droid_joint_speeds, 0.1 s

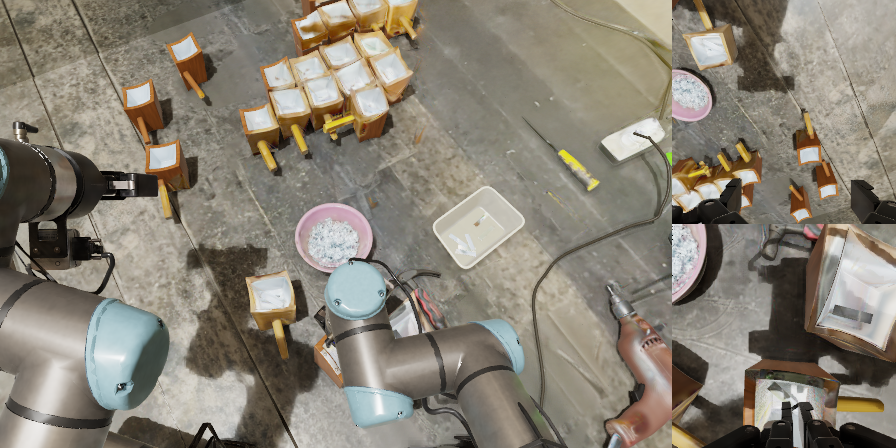R joints 101 -116 141 -115 -90 -127, 236 -37 128, 0 0 -100, -66 -75 0, 9. L joints 73 -126 111 -104 -81 -15, 379 284 443, 50 0 -87, -1 100 0, 88. Camera 29 4 1024, 45 -3 -89, -2 -100 2

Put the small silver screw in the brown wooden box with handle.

[0.00, 0.06, 0.07, -0.13, 0.00, 0.00, 1.00, 0.00, 0.00, 0.00, 0.00, 0.00, 0.00, 0.00]
